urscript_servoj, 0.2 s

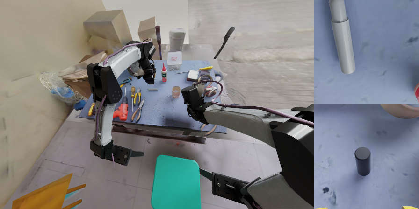R joints 40 111 58 7 36 31, 411 -90 71, 81 -9 -58, -10 -99 0, 43. L joints -11 139 130 -74 6 -109, 489 189 91, 11 -14 -98, 99 12 9, 37. Camera 60 -2 568, 45 21 -87, 23 -97 -12
servoj([0.7045, 1.9398, 1.0205, 0.1193, 0.6301, 0.5392]) # right
rq_move(139) # right
servoj([-0.2001, 2.4271, 2.2726, -1.2834, 0.1102, -1.8962]) # left
rq_move(155) # left

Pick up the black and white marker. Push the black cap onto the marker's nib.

rq_move(137) # right
servoj([-0.2054, 2.4260, 2.2568, -1.3511, 0.1140, -1.9130]) # left
rq_move(158) # left
